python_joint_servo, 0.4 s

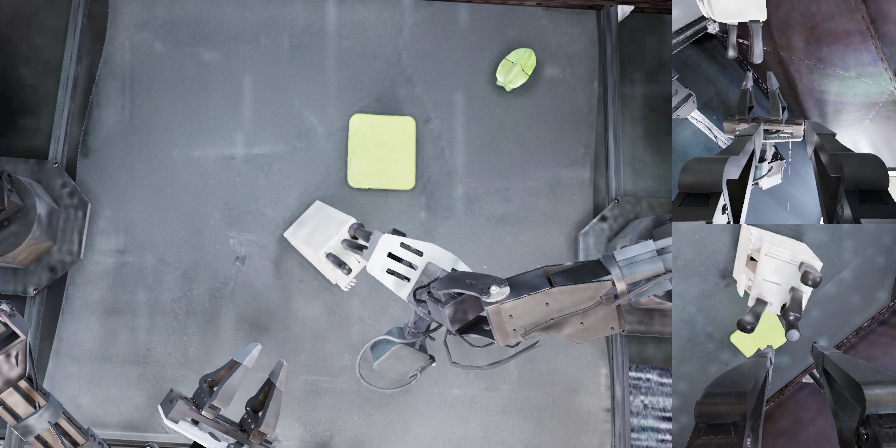R joints 20 -5 18 -34 63 -37, -29 -70 199, 36 43 -83, 25 81 53, 27. L joints -51 34 1 83 107 -89, -172 63 206, 83 -54 10, 39 71 59, 34. Camera -164 -12 973, 20 1 -98, 6 -100 1
right.servo_j([0.347, -0.092, 0.307, -0.595, 1.092, -0.639])
right.gripper.move(0.027)
left.servo_j([-0.881, 0.590, 0.024, 1.457, 1.873, -1.557])
left.gripper.move(0.034)

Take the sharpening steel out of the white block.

right.servo_j([0.308, -0.051, 0.322, -0.604, 1.035, -0.639])
left.gripper.move(0.033)
